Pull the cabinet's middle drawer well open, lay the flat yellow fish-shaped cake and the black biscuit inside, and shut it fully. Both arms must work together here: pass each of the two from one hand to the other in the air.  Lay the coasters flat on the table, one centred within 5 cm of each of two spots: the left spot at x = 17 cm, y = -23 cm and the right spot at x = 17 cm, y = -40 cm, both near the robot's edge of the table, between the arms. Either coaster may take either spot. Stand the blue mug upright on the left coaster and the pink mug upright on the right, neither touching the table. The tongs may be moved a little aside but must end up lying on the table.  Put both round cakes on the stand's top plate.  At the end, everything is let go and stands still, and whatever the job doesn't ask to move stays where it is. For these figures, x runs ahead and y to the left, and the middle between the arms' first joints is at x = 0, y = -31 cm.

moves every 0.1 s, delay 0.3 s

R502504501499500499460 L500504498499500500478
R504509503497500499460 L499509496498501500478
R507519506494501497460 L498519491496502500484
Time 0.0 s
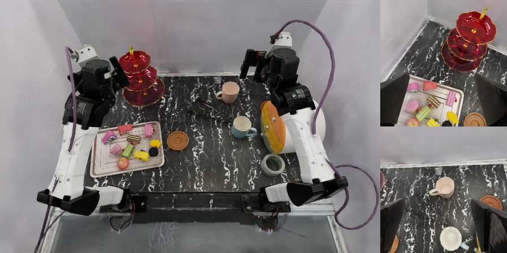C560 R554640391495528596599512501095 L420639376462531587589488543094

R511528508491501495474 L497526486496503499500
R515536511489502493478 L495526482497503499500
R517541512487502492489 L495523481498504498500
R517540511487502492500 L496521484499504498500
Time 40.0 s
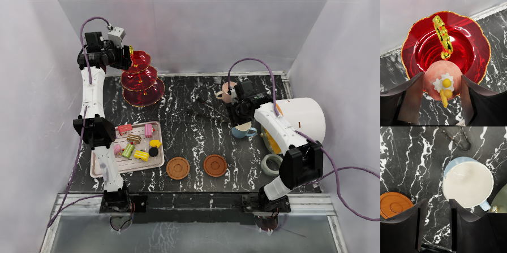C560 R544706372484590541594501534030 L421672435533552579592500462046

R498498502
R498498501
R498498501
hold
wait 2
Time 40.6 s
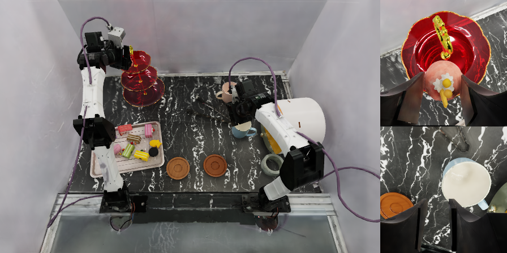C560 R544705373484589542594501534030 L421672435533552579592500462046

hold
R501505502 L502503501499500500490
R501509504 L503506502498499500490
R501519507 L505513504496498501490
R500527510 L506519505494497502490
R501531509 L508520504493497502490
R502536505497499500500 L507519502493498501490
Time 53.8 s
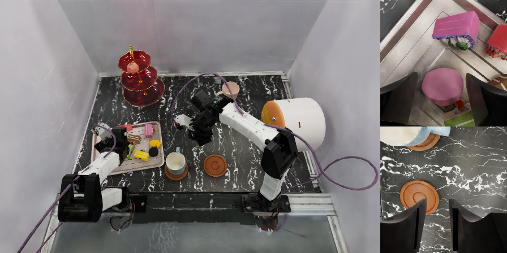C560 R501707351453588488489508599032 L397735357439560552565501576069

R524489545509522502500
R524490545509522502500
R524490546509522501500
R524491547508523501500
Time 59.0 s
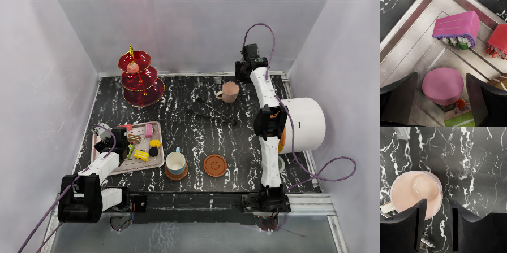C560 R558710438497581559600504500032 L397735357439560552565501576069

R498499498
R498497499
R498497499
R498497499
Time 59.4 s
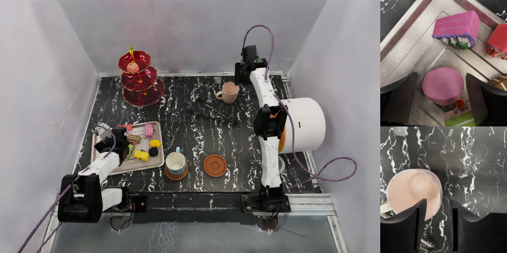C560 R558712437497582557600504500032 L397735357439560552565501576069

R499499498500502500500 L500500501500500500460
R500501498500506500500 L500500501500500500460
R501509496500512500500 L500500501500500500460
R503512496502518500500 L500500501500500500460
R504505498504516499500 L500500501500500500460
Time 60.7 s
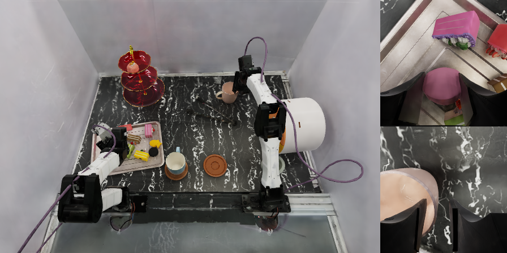C560 R559726434505585553599504484032 L397735357439560552565501576045

R501488503505501498500
R501487502504501498500
R502486501503501498500
R502486501503501498500
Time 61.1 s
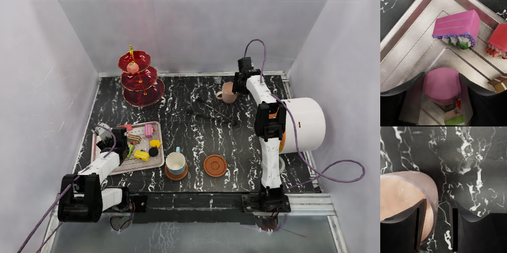C560 R559728435505583555598505483032 L397735357439560552565501576045

R502486501503501498500
R502486501503501498500
R501486501503501498500
R502487501503501498500
R501487501503501498500
R500490501
R499496500
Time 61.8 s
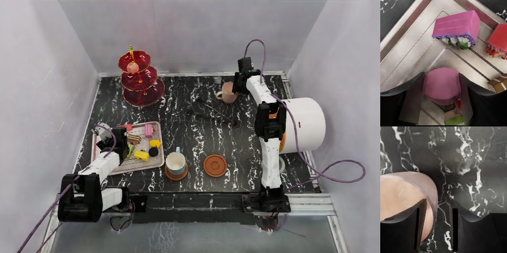C560 R559727435506583555598504483032 L397735357439560552565501576045

R499502500
R500505500
R500504500
R500504500
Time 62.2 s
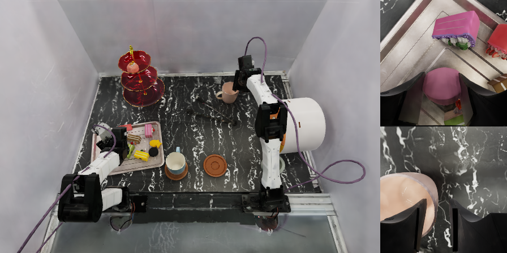C560 R559724435508581558598503482032 L397735357439560552565501576045

R500504500
R500504500
R500503500
R500503500
R500503500
R500503500499500501469 L500495500
R500502501500500501469 L500490500
R500502501500500501479 L500477500
R500503500 L500468497
R500503500 L504460499
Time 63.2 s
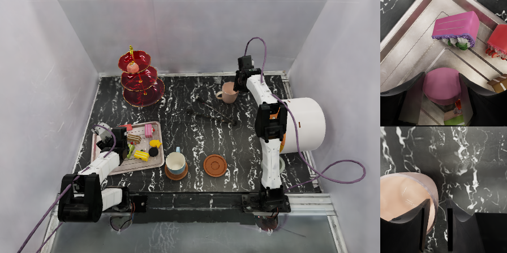C560 R559724435507581558598504482006 L397734357439559552565501576045

R499502500 L507459500498501501490
R499502500 L507471498495501501490
R499499500 L511477501495501502490
R499496500 L513478504496500502490
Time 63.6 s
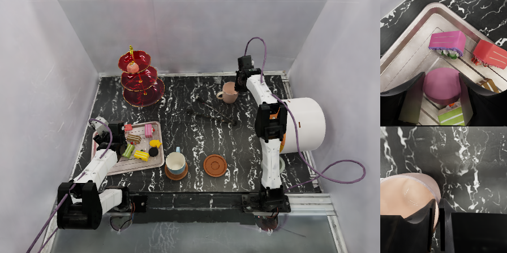C560 R559724435507581558598504482006 L398721362439557556566497575045

R499493499 L516475511497500503490
R499493499 L510481507497498503490
R499480499 L512475513498498504490
R499467499 L515468518499498504490
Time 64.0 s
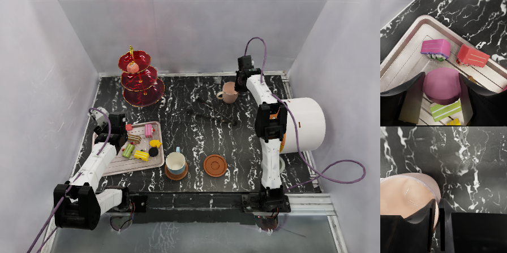C560 R559724435507581558598504482006 L404712367442557559570497571045

R494450491500498500496 L523456528500499505490
R489437486503496501496 L525450532502500505490
R485436475503494501496 L523451529501499506490
R481433464503493501496 L521454527500499506490
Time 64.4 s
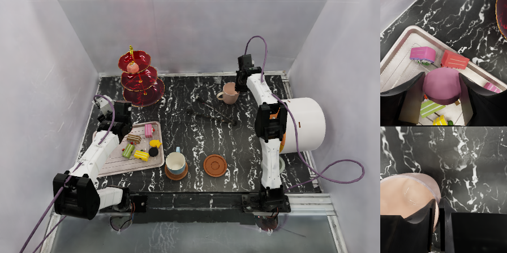C560 R559720434508583555598503482006 L410701376444555562573497569045

R483434473506494501496 L511473513498498506490
R485437477508494502496 L508479509497498505490
R490449482508495502496 L506483505496498506490
R491462480505495502496 L510476513497498506490
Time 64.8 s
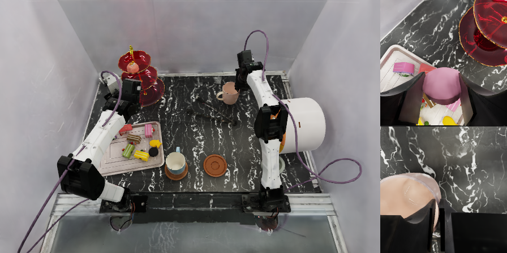C560 R556711426506585552599501485006 L420683390445549568576494565045

R493470484504495501496 L509480510498499505490
R490467480505494502496 L508483508498499505490
R487463475506492502496 L506485506497499505490
R483462467507490503496 L508480512498499506490
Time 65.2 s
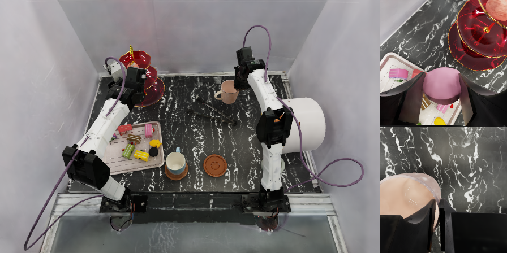C560 R554705421505585553599501488006 L425675396446547569577495564045

R481459467509489503496 L510479515498500506490
R481463468510489504496 L508482515498500507490
R482468471510489504496 L506485516497501508490
R483476472510489504496 L504489519497501508490
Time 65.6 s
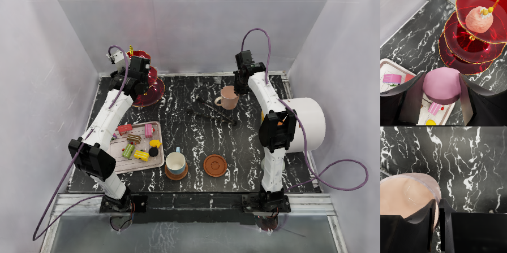C560 R551704410503587550600500494006 L429668402446545571578493563045

R483480473509489504496 L503493523498502508490
R483482473509489504496 L502499526498503508490
R482481474510489504496 L501503528499503508490
R482482474510489505496 L502503533501504507490
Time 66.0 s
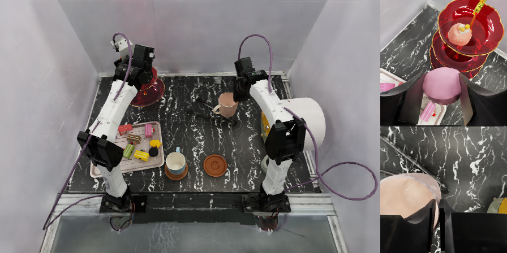C560 R548702398498586550600501502006 L432662411447542574580494560045

R482482473509489505496 L503501537503504506490
R482483473509489505496 L502501538504504505490
R482485474509488505496 L501501540505504504490
R482487473508488504496 L501502539505505504490
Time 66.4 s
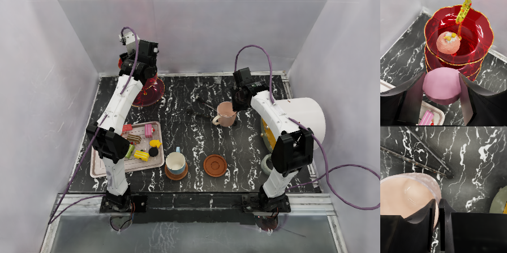C560 R545703388494586550600501510006 L435664419448540576582499557045

R482488472507488504496 L501501540505505504490
R482488473507489505496 L502501540505505504490
R482489472507489505496 L503501541505505504490
R482490471507489505496 L501501528504504503490
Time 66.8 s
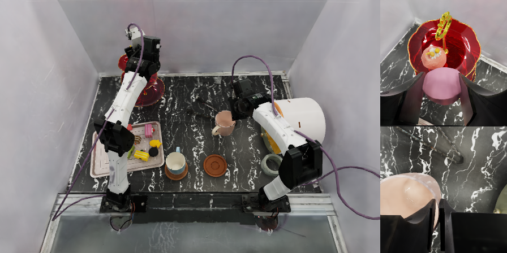C560 R542705376489586551598501520006 L436666431450534580585501553045

R482491471506489505496 L499500516502503502490
R482492472506489505496 L496499505
R483493472505490505496 L496497502
R483495471505490505496 L495498501
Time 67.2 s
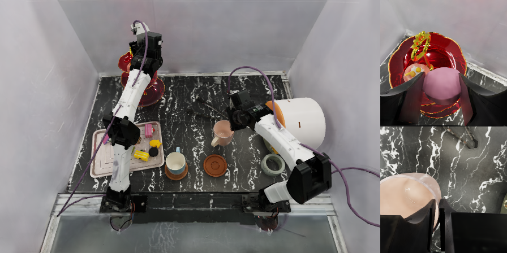C560 R538706364483585550596502529006 L438667441453530583587502549045

R483495471505490505496 L495498501
R484497470505491505496 L495499500
R485497471504491505496 L497500499
R486502473504493505496
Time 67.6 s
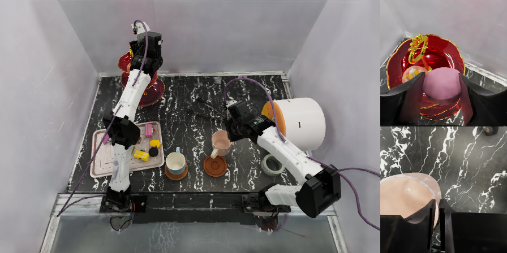C560 R535708353478585548592502539006 L438666442453528584588502548045

R488505476503495505496 L500500498
R491503486503498504496 L501497498
R493505495503500504496 L501495498
R493506504504502505496 L500493498
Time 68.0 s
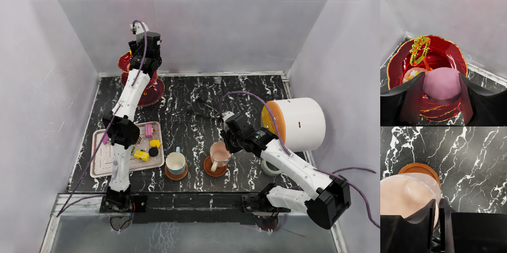C560 R532711342471584546587503550006 L437668442453529583587502549045

R493506506505502505496 L500493498
R493505506505502505496 L500493498
R491500508505501506496 L500493498
R490498510506502506496 L500493498
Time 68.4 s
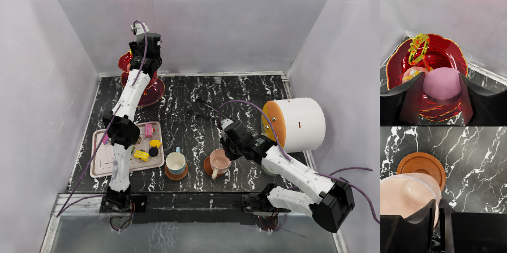C560 R532717339472585544586503551006 L437668442453530583587503548045

R491498509505502506496 L500493498
R491498509505502505496 L500494498
R492499508504501505496 L500494498
R492499509504501505496 L500494498
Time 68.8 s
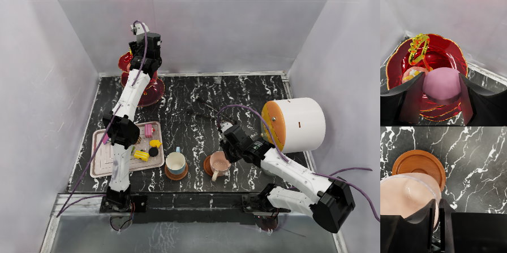C560 R532720339471585545586503551006 L437668442453530583587503548045

R492498508504501505496 L500497499
R493498506503501504496
R494498504502501503496 L501502500
R496497504502501503496 L501502500
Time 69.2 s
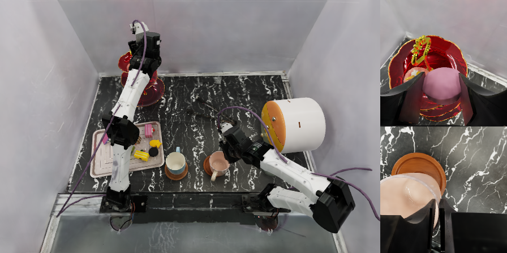C560 R531722339470583546586503551006 L437666442453528584587502548045

R495495505502501503496 L501502500
R495495505502501503496 L500502500
R495495504502501503496 L501502500
R496496504502501502496 L500502500
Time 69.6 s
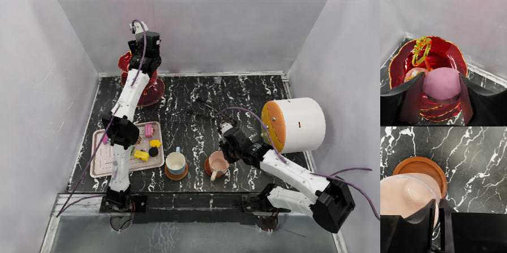C560 R531722340470583547586503551006 L437666442453528584587502548045

R497496503 L500502500
R498497502 L501502500
R498497502 L501502500
R499498501
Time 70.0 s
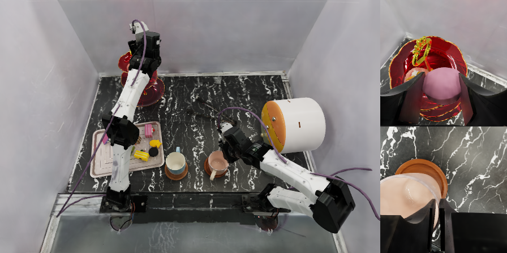C560 R531722340469582547586504550006 L437666442453528584587502548045

R499498501 L500502500
R500498501 L500502501
R500498501
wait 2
R499498501 L500502500
L500503501
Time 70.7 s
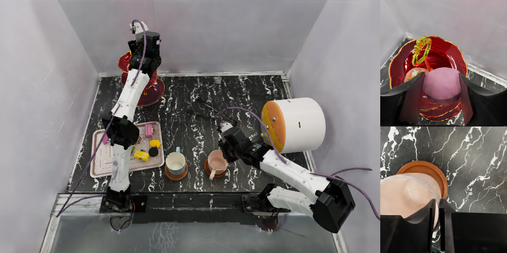C560 R530722340469582548587504550006 L437666442453528584587502548045

L500503501
R499498501 L499503501
R499498501500500501528 L500505503501497501490
R499498501500500501528 L500509504502495501490
R499498501500500501524 L500514508504489503490
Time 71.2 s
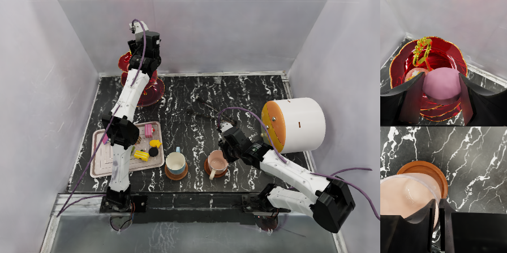C560 R530722340469582548587504550006 L437665442453528584587501548045

L499520513507484505490
R503499496 L500526516506484505490
R503495495 L500530516505487503490
R503482495498499498500 L496525512503491501490
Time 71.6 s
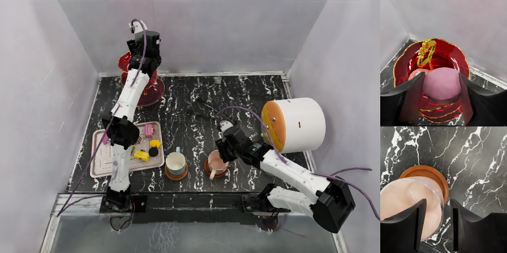C560 R529720342467580550587505550032 L435665442447525581584502554045

R504473495497499498500 L492516508504493499490
R511472498496496491500 L492515507503495498490
R519477500494492485500 L493521507501497498490
R526492501492488477500 L493521506500497499490
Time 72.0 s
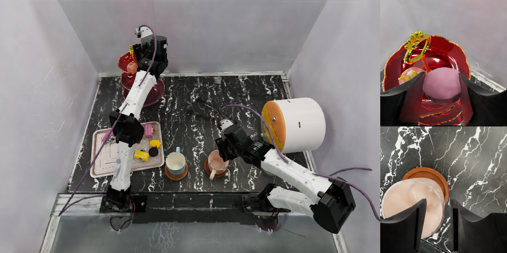C560 R528714343466579551587505550032 L436671445440521577579504561045

R532506502491486471500 L493518505500497499490
R534515500490483469500 L493509504501497498490
R535514502491483468500 L494507504501498498490
R536510505492483468500 L494507503
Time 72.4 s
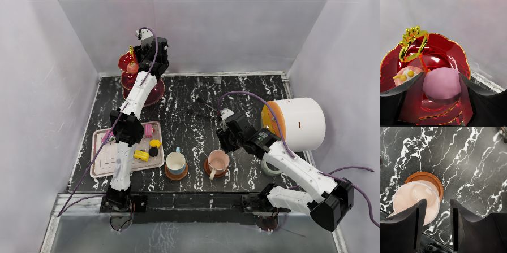C560 R530704346469580551585499553032 L436674446440522577579504561045

R536507507493483468500 L494508503
R537507508493483468500 L495508503
R539507508493483468500 L496508503
R539506508493483468500 L499508502
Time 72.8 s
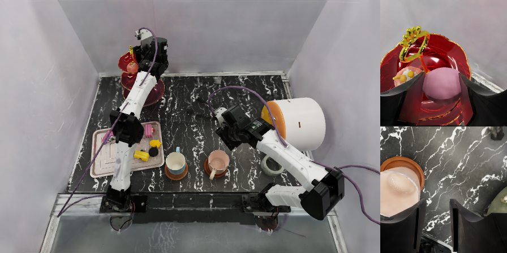C560 R536704350484589543573481566032 L435674446439522576578502562045

R538505508493483468500 L501507502
R538503508493483468500 L501508502
R538502509493483468500 L501507502
R538501509492483467500 L501507501
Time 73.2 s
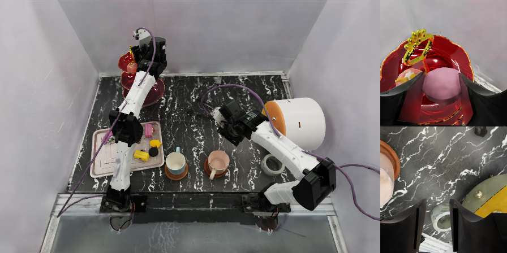C560 R543704354499592540557468576032 L434674446438522576578501563045

R538501509492483467500 L501505501
R538500510492483467500 L501502500
R538500510492484467500
R536499509492485468500
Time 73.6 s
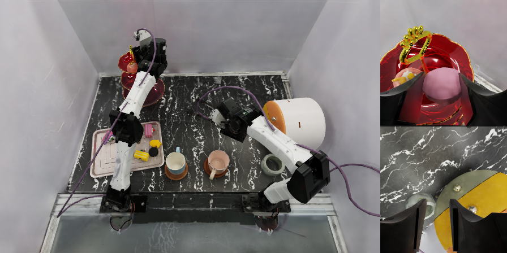C560 R548703358512591540540459582032 L434676447438522576578501563045

R533499508492486470500
R530499506492488473500
R525500502493491479500
R523502501493492481500
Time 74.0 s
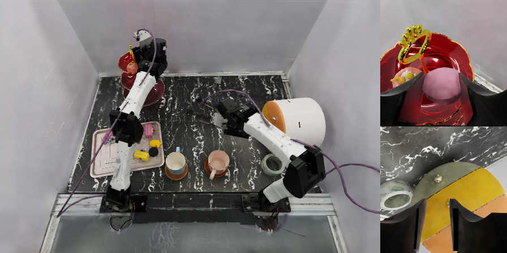C560 R555703363528587541516454587032 L434676447438522576578501563045

R521504500493493482500
R522505500492493482500
R522507500492494481500
R523508500492494481500
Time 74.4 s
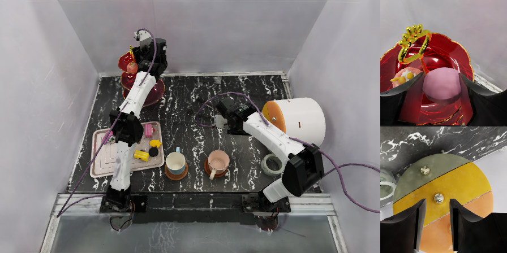C560 R559700366535583543504453588032 L434676447438522576578501563045

R520510498492495482500
R518511495491496485500
R516512494491498487500
R515512493492499489500
